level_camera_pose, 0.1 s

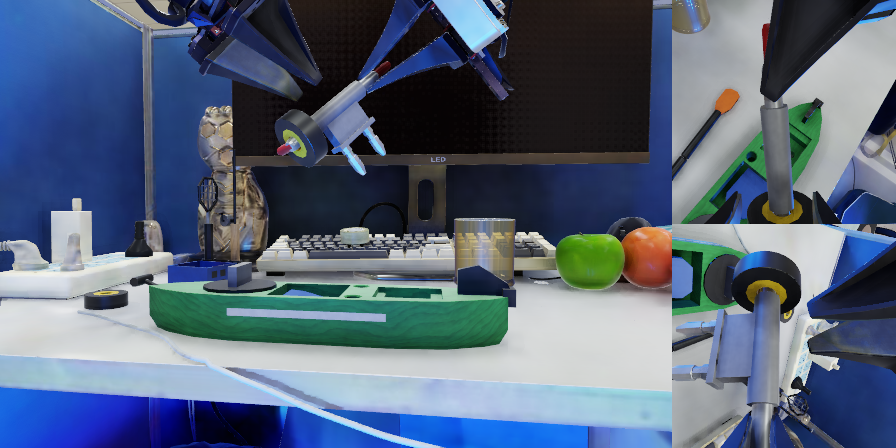R 32 -107 440, -75 64 16, -66 -75 -9, 10. L -30 -98 409, 72 65 24, 45 -17 -88, 35. Camera 111, 0 4 100, 100 0 0
R508473360425564516434425491010 L493476352572565524545483412035

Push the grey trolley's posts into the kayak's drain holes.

R509474360427566517432427492000 L492475353571566525546484413034
